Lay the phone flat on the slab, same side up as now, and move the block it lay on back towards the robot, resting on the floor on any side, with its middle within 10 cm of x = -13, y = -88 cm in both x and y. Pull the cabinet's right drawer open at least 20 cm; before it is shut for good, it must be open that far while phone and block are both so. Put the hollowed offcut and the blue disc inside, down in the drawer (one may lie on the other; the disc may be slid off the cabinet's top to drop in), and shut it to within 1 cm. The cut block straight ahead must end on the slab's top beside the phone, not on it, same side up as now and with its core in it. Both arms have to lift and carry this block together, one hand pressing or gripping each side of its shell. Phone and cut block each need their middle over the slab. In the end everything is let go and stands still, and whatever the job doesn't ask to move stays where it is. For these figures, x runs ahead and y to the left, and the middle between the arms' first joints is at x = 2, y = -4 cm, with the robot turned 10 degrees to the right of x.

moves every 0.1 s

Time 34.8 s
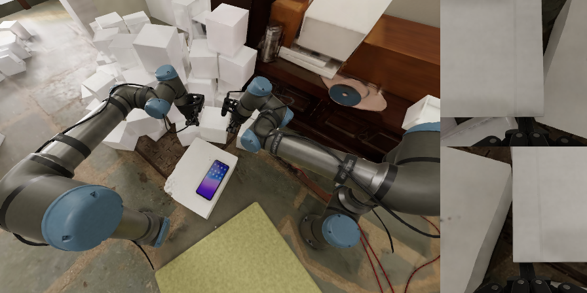C562 R505671367464593506519501598000 L466671376525597495481500402000

R498482500 L503484499
R498482500 L503483499
R498480500 L503482499
R498480500 L503482498
R498481500 L503482498
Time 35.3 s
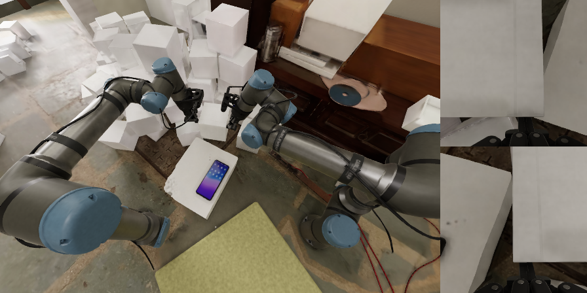C562 R505664367464593506519501598000 L466664376525597495481500402000

R498481500 L503482498
R498483499 L503484499
R498488499 L503490499
R498493500 L503495499
R498497500 L503498498
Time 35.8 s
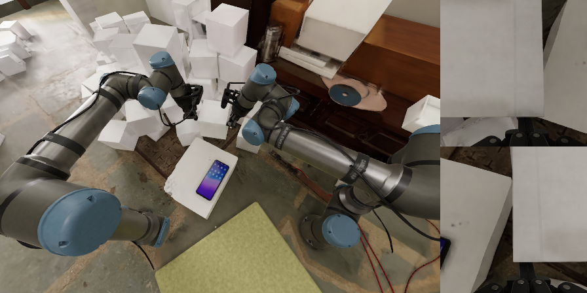C562 R505660367464593507519500598000 L466659376525597495481500402000

R498497499 L503498498
R498498499 L503498499
R498498500 L503498499
R498498500 L503498499
R498498499 L503499499
R498498499 L503499499
R498498499 L503499499
R498498500 L503499499
R498498500 L503499499
R498498499 L503499499
R494498494 L499499493
R491498489 L496499488
R489498485 L494500484
R489499486 L494500485
R489499485 L494500485
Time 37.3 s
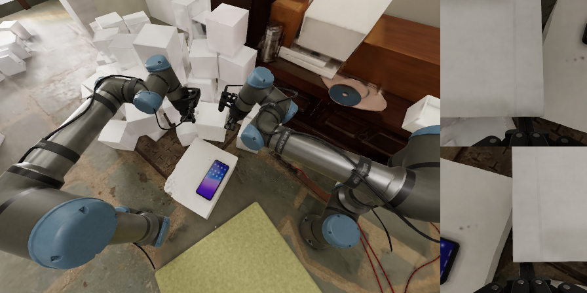C562 R502660363464593506519501598000 L463659372525597495481500402000

R488498485 L494499485
R489498485 L494499484
R489498486 L494500485
R489498486 L494500484
R489498485 L494500484
